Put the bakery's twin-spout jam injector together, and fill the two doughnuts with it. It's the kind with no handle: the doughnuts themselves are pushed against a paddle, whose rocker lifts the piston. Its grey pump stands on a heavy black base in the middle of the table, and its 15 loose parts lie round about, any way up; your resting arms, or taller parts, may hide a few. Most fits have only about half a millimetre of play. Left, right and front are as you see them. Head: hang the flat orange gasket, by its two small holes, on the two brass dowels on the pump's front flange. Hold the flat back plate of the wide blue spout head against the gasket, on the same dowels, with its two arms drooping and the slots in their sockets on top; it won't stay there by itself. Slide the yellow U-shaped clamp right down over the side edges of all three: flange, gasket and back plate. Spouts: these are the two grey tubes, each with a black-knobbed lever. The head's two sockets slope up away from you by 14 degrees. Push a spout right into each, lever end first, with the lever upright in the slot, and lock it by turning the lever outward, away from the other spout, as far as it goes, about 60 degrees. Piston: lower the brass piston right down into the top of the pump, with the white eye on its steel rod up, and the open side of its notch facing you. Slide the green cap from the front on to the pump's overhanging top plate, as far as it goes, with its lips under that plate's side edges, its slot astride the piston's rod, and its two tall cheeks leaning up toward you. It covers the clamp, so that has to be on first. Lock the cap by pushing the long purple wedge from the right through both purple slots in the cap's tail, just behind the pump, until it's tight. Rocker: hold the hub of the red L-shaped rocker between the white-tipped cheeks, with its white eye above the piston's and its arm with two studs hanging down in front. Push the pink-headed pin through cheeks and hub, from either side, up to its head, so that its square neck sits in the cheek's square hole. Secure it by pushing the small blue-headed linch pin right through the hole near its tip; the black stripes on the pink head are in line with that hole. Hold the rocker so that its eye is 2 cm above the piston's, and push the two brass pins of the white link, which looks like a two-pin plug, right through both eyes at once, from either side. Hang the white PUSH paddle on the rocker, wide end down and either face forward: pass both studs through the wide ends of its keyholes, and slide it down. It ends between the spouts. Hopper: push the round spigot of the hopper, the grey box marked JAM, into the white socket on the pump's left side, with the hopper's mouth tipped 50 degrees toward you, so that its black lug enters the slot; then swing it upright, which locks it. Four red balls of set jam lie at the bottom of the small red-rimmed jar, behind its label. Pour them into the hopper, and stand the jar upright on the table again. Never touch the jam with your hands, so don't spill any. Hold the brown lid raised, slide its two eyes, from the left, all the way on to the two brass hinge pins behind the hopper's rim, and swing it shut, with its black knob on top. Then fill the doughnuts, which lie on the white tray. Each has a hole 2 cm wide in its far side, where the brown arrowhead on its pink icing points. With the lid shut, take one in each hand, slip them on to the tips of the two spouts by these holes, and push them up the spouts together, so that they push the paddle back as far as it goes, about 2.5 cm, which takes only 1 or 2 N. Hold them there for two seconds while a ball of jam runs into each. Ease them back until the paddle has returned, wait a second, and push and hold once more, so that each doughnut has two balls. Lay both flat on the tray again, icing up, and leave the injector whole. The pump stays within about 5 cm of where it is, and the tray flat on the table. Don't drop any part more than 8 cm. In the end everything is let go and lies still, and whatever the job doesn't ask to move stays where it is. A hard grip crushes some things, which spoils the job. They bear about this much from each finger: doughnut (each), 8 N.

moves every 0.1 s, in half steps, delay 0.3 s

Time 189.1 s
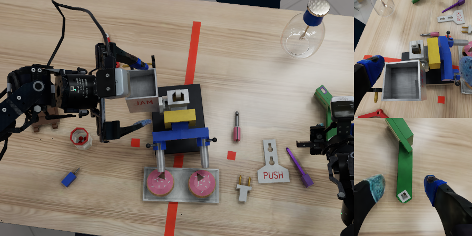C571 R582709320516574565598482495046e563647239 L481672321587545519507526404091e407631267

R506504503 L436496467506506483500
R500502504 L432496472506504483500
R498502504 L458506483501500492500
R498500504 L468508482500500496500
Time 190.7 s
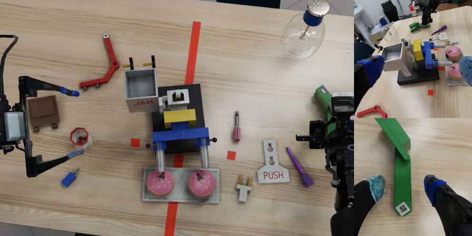C571 R583713323517574565598483494046e560649243 L455667307598511515511533406091e399624256

L498506498
L498504496
L498504496
hold
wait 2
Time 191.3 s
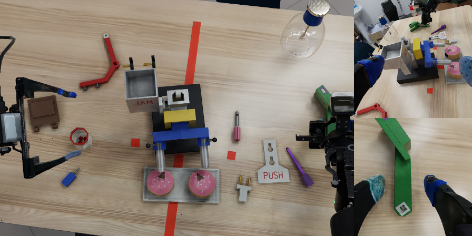C571 R583713323517574565598483494046e559649244 L454667307598511515511533406091e399623256

hold
R501506506
R501512512
R499512508
R500510502
R502506500
hold
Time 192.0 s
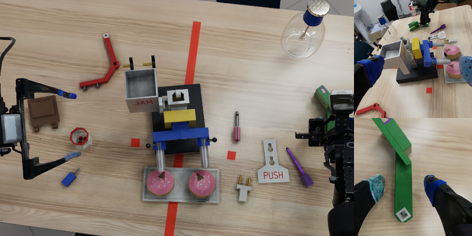C571 R583714324517573566598483493046e558649246 L454667307598511515510533406091e399623256

R500502500500500500461
R500502500500500500461
R500502500500500500476
R500500500500500500487
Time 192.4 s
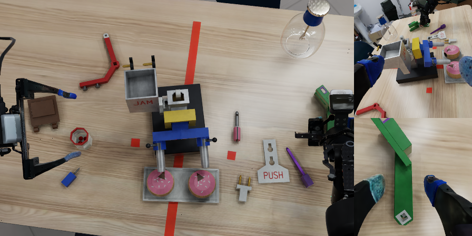C571 R583715325518574565598483493039e558649247 L454667307598511515510533406091e399623256

R500500500500500500488
R500500500500500500488
R502482498
R504464498
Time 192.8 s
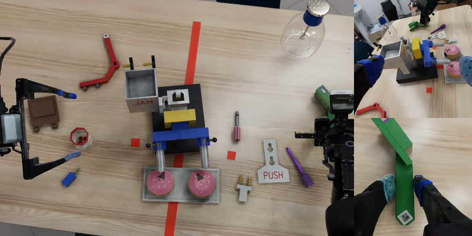C571 R583715325517574565598483493020e558649247 L454667307598511515510533406091e399623256

R506452501502502500490
R514448502
R504466504
R502484504
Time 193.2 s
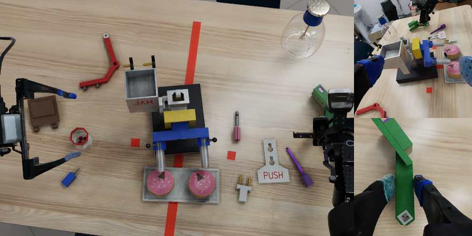C571 R582712324516575565598483495020e559648245 L454667307598511515510533406091e399623256

R502496500
hold
R502496500
R502496500
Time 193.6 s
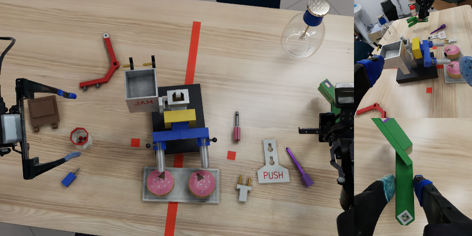C571 R583707325517574565598483494020e562647242 L454667307598511515510533406091e399623256

R504496502
hold
hold
hold
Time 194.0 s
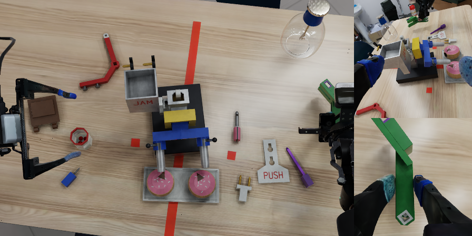C571 R583706325517574565598483494020e562647242 L454667307598511515510533406091e399623256

R475494495496504515490
R448488490491508529490
R433480494492506535490
R431476494494506535490
R434474489492506533490
R432472488492506533490
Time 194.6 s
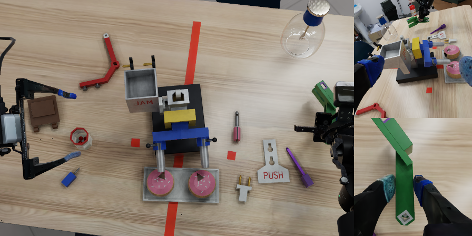C571 R577706323509579561599497489020e562647241 L454667307598511515510533406091e399623256

R434470487494506535490
R434470485492506535490
R438470483492506533490
R436468483494504535490
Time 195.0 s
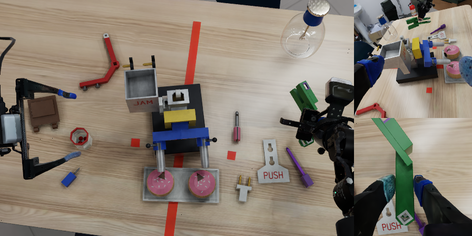C571 R565701320492583555596521483020e562648238 L454667307598511515510533406091e399623256

R433468481492504535490
R435468481490504535490e481518490
R435464481492504535490e477520489
R431464480492506537490
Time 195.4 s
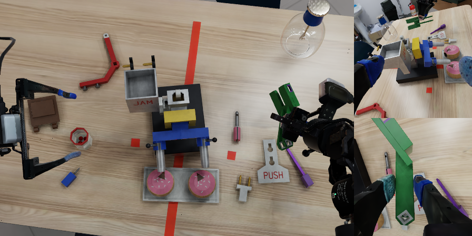C571 R553696316474582550587543476020e562649236 L454667307598511515510533406091e399623256

R435466479492506537490
R437464479492504537490
R439466477490504535490e467524490
R439464477490504535490e459526491
